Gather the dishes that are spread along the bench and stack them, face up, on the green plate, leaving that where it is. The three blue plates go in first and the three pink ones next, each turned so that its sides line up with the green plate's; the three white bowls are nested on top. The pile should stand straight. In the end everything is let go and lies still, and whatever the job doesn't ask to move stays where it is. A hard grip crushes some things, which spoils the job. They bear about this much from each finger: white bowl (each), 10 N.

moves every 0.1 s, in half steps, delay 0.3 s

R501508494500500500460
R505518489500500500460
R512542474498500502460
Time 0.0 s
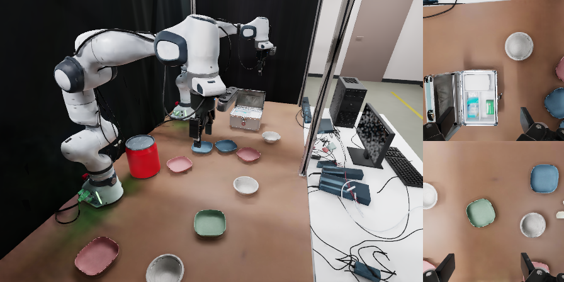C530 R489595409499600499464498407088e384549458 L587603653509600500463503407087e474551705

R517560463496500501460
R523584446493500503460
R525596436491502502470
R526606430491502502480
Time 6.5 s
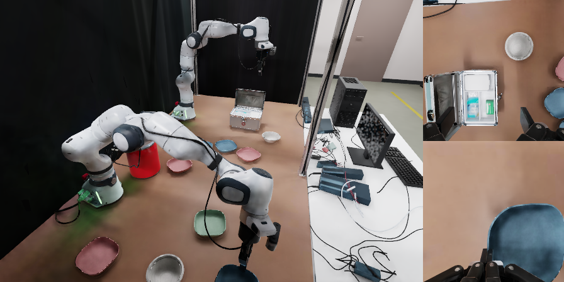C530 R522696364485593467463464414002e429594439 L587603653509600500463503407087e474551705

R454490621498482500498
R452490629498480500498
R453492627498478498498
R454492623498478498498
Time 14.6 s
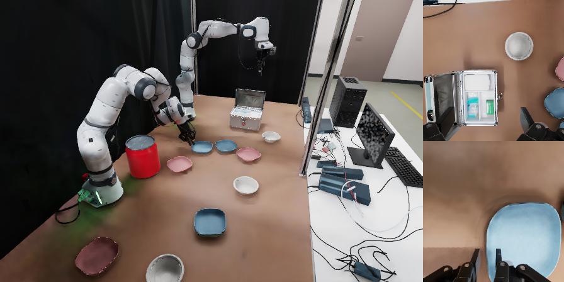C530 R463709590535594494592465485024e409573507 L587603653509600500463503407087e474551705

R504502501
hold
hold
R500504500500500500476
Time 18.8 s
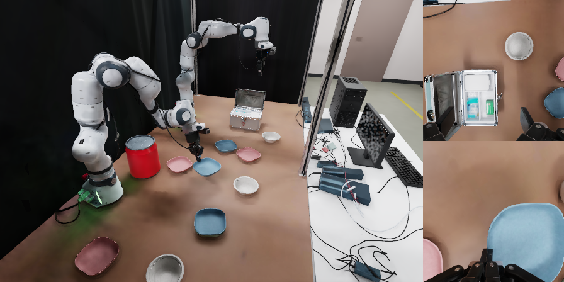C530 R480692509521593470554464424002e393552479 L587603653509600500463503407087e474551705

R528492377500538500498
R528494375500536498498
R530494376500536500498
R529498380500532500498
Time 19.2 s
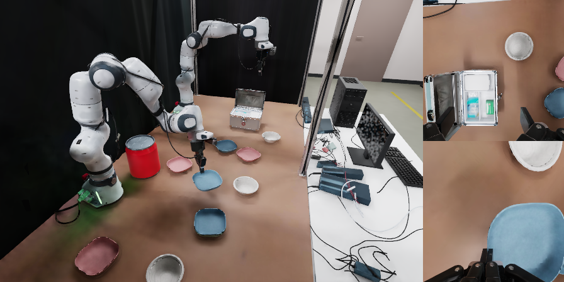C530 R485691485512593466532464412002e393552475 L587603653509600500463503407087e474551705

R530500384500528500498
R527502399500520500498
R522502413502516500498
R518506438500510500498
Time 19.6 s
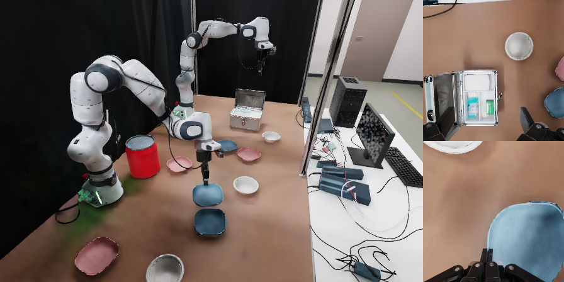C530 R490690459504593464509464407002e396553469 L587603653509600500463503407087e474551705

R515506452500506500498
R510510476
R509512488
R505510497
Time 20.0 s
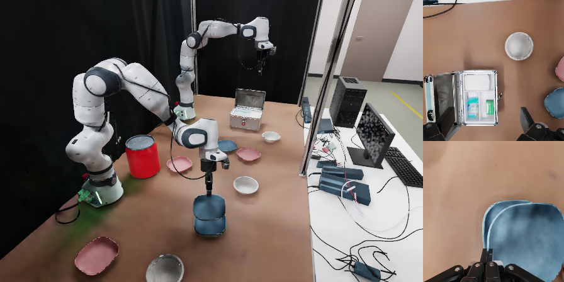C530 R493691443500593464501464407002e400555465 L587603653509600500463503407087e474551705

R504504499
R505500497
hold
hold
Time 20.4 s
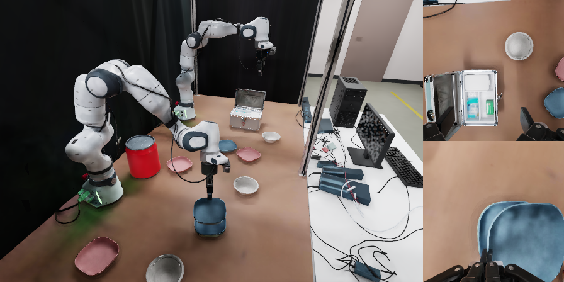C530 R494692442500594465501465406002e401556465 L587603653509600500463503407087e474551705

hold
hold
R502510500
R500518498
R500536498
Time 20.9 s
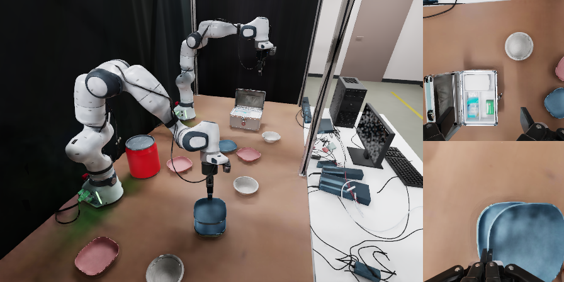C530 R494692442500593465501465407002e401556465 L587603653509600500463503407087e474551705

R502548498
R502550498
R502542498
R502528498
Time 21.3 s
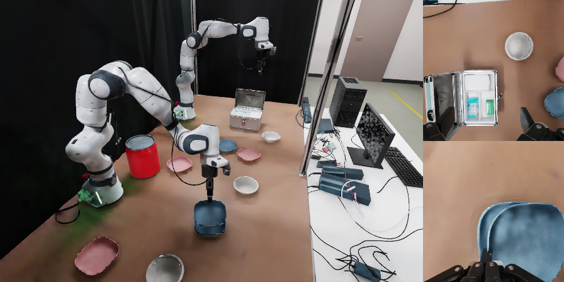C530 R494698442500594465501465406002e404558464 L587603653509600500463503407087e474551705

R502522500
R502516500
R502510498
R502504498
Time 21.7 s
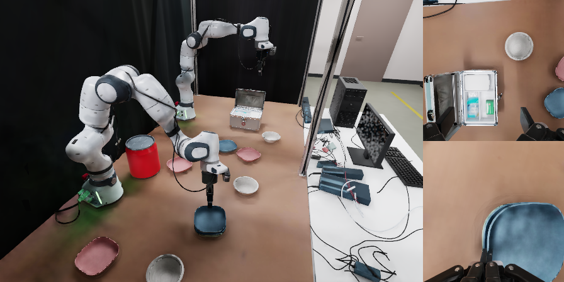C530 R494706442500593465501465407002e409561464 L587603653509600500463503407087e474551705

hold
hold
hold
hold
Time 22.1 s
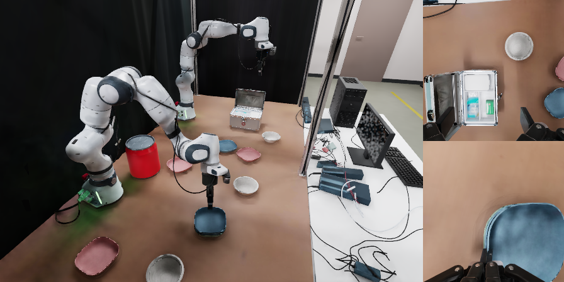C530 R494707442500593464501464407002e410562464 L587603653509600500463503407087e474551705

R500500500498500500514
R500500500498500500512
R500500502500500500511
hold
R500488502
R499478506
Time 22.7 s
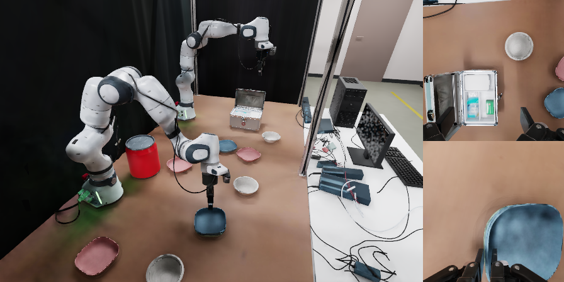C530 R494707442501593464501464407015e410562464 L587603653509600500463503407087e474551705

R505464532
R508458555502500500500
R520464593508496502500
R527470609512494503500
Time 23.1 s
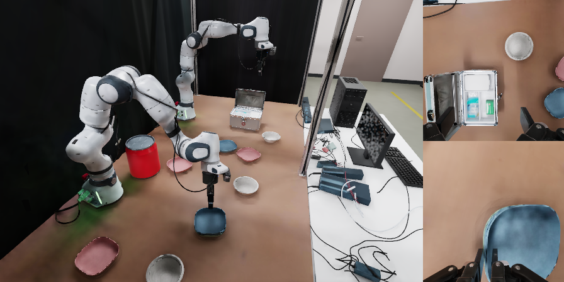C530 R495703444501593464500464407015e409561465 L587603653509600500463503407087e474551705

R533480624518494502500
R535484627520492502500
R537490627522490503500
R535492627521490505500
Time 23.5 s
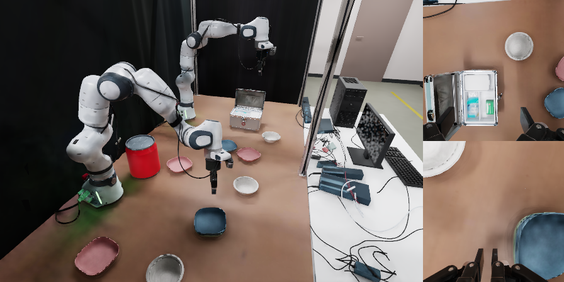C530 R501697466502596472504472404015e408560468 L587603653509600500463503407087e474551705

R536494629525490506500
R536494629528488504500
R539496628528488504500
R536496629527488506500
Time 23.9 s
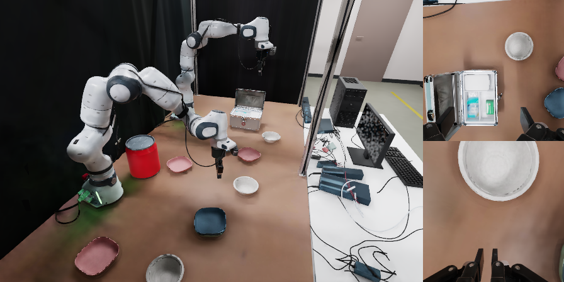C530 R508695493502599488512488401015e412563471 L587603653509600500463503407087e474551705

R538494632527488508500
R538492630525488508500
R536494629523490507500
R536496631523490507500
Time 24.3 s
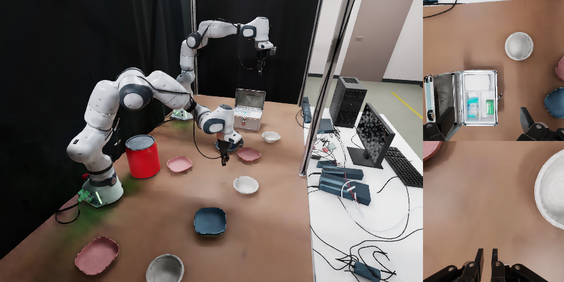C530 R516694520498600508521508403015e420571474 L587603653509600500463503407087e474551705

R538498630521490507500
R539500626519490506500
R534504612515492505500
R529508599511494505500
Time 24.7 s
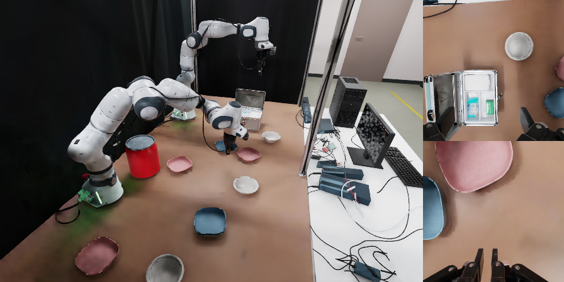C530 R524693550492596526528527408015e430586480 L587603653509600500463503407087e474551705

R523514571507496504500
R516518557505498503500
R508520528
R504516509
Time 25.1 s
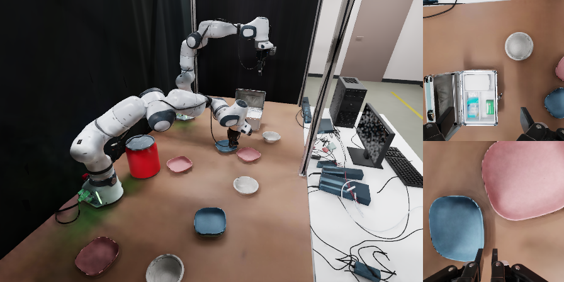C530 R529696568489594532531534411015e436599487 L587603653509600500463503407087e474551705

R500506498
hold
hold
hold
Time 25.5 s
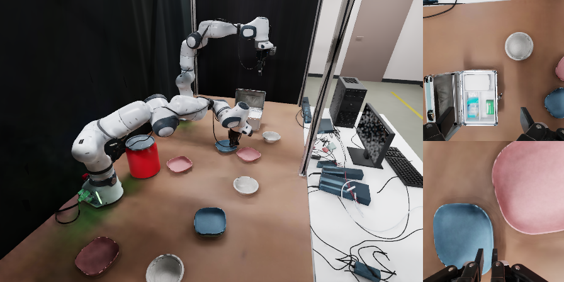C530 R530699571488594533531535412015e437606491 L587603653509600500463503407087e474551705

hold
R499506504500500500510
R499516506500500500510
R498534510500500500507
R499548512
R500544510
R501534506
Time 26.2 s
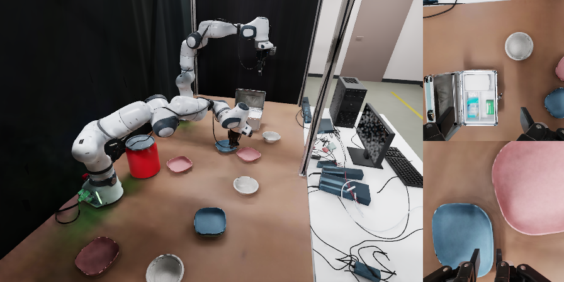C530 R529702572488593534531536412025e437608492 L587603653509600500463503407087e474551705

R502518502
R502512500
R502508500
hold
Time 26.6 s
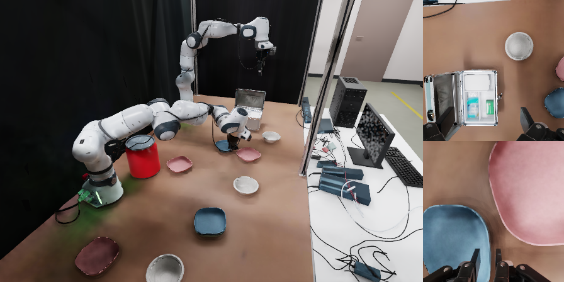C530 R529710574488593534531536412024e438612493 L587603653509600500463503407087e474551705

hold
hold
R500500500500500500476
R500500500500500500476
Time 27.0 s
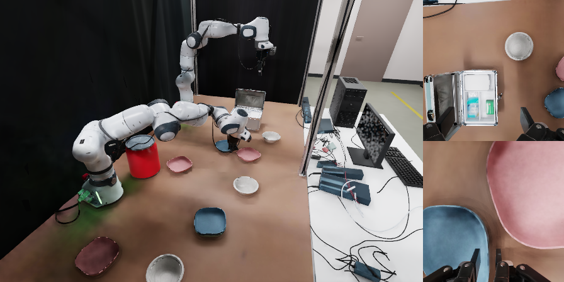C530 R529711574488593533531536412024e438613493 L587603653509600500463503407087e474551705

R500500500500500500480
R500500500500500500490
hold
hold
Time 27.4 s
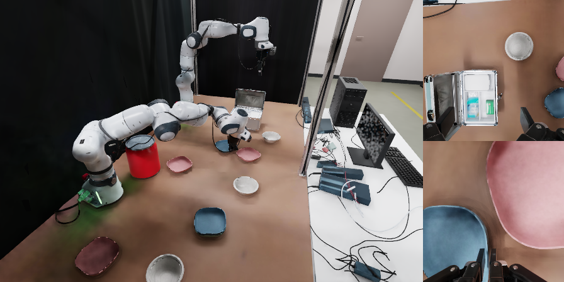C530 R529711574488593533531536412002e438613493 L587603653509600500463503407087e474551705

R500488500
R500476500
R498444500
R496424499
R494432499
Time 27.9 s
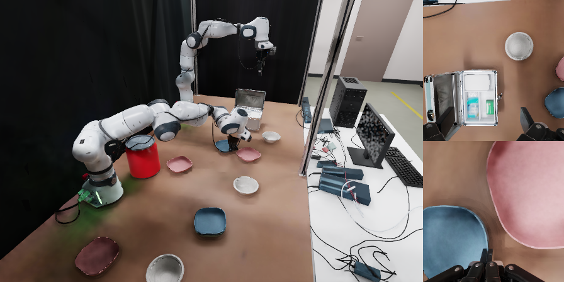C530 R530709574488594533531535412002e437611493 L587603653509600500463503407087e474551705

R494456499
R496488501
R498496502
hold
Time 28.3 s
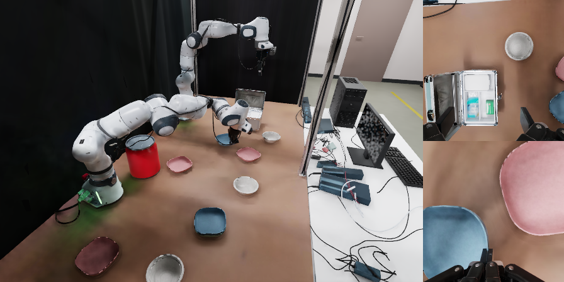C530 R529696574488594533531535412002e436606493 L587603653509600500463503407087e474551705

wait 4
R497498487
R496498474500498500498
R491496441500492500498
R489494420502488500498
R484492390502482500498
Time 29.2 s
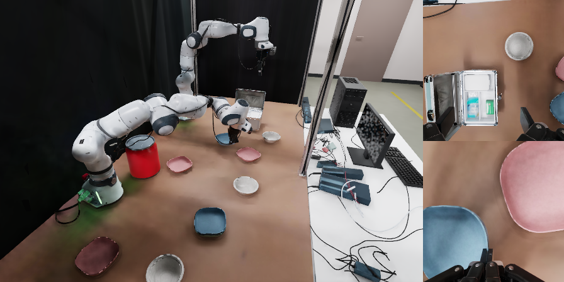C530 R529696572488594533531535412002e436603490 L587603653509600500463503407087e474551705

R483492375502476500498
R478494370500472500498
R482492373500470500498
R481492375500468500498
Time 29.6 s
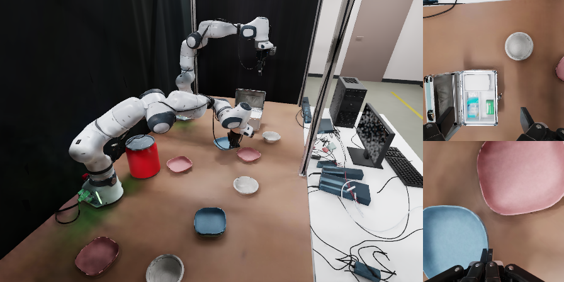C530 R527694550483593531543536417002e435595479 L587603653509600500463503407087e474551705

R482492373500466500498
R482492371500464500498
R482494371500462500498
R484492373500460500498
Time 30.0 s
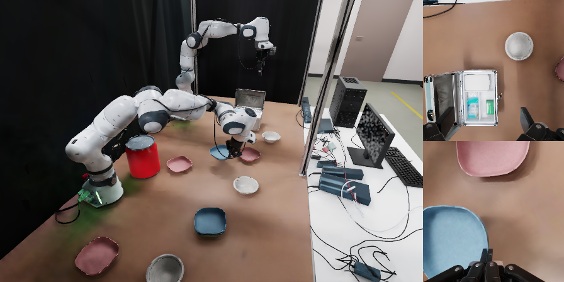C530 R523693523476593527561536429002e433589467 L587603653509600500463503407087e474551705

R484492373500462500498
R484492371498462500498
R484492369498462500498
R484494371498462502498
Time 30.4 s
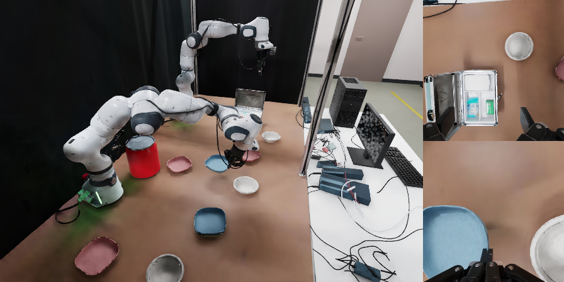C530 R520691496469593520578536450002e431586458 L587603653509600500463503407087e474551705

R484494371500464502498
R486494370500466500498
R486494370498468500498
R484494373498472500498
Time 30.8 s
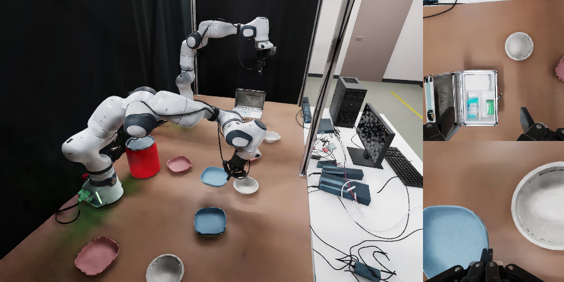C530 R516689468465593510589537473002e428585451 L587603653509600500463503407087e474551705

R484496380498474500498
R487498393500480500498
R490500408500486500498
R494504435500490500498
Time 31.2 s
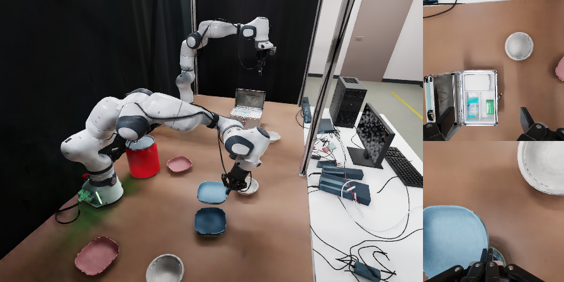C530 R513688442464593502593536492002e426584444 L587603653509600500463503407087e474551705

R497506450498492500498
R498510473
R501512486
R503510497
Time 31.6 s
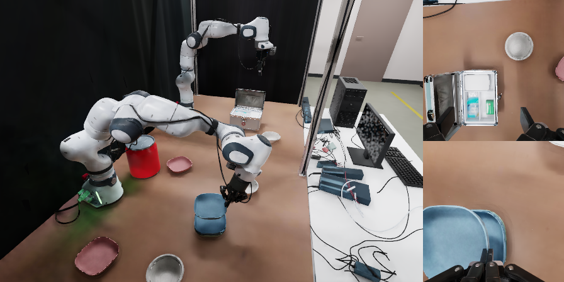C530 R511689426464593500593536500002e424585440 L587603653509600500463503407087e474551705

R503506497
hold
hold
hold
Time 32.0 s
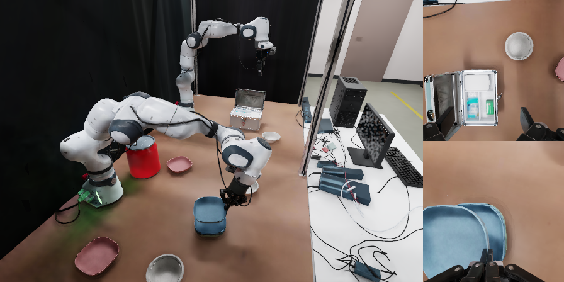C530 R511690425464593499593536500002e424585439 L587603653509600500463503407087e474551705

hold
R500510500
R500518500
R500538500
R502550498
R502550498
R502542498
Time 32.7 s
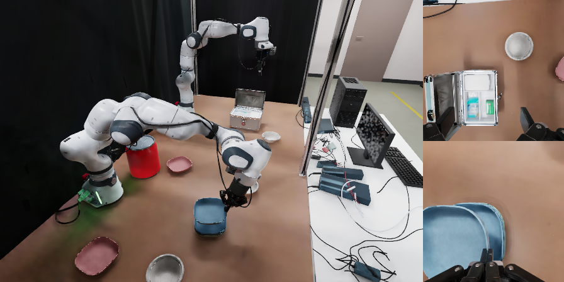C530 R511693425464593499593536500002e425587439 L587603653509600500463503407087e474551705

R502528500
R502524500
R500516500
R500510498
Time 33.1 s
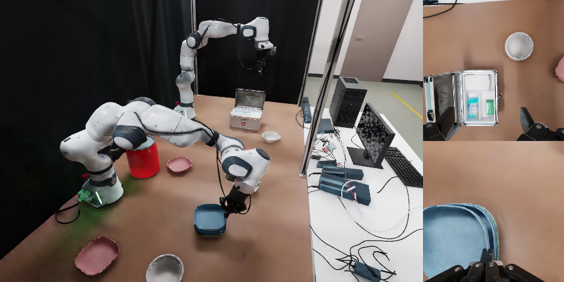C530 R511702425464593499593536500002e427590438 L587603653509600500463503407087e474551705

hold
hold
hold
hold
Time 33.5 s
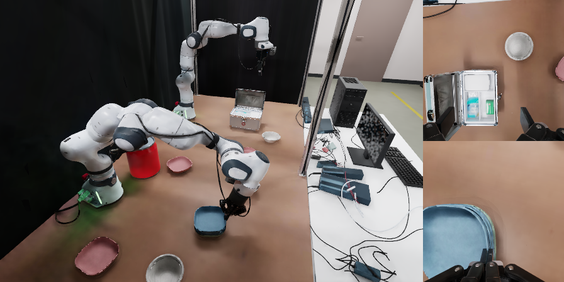C530 R511705425464593499593536500002e427592438 L587603653509600500463503407087e474551705

R502500500500500500514
R502500500500500500512
R500500500500500500511
hold
R502490500
R504478501
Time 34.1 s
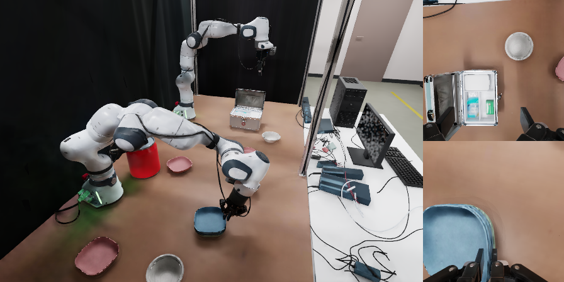C530 R511705425464593499593536500015e427592438 L587603653509600500463503407087e474551705

R511464525
R514460546
R524464585501494494500
R527472607501490488500
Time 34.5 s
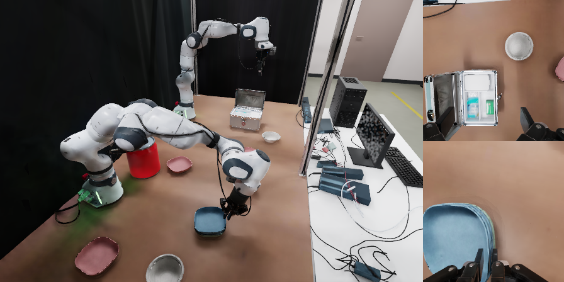C530 R513701426464593499593536500015e427590440 L587603653509600500463503407087e474551705

R527480623502488482500
R525486625502484482500
R527492625503482478500
R527494625503482476500
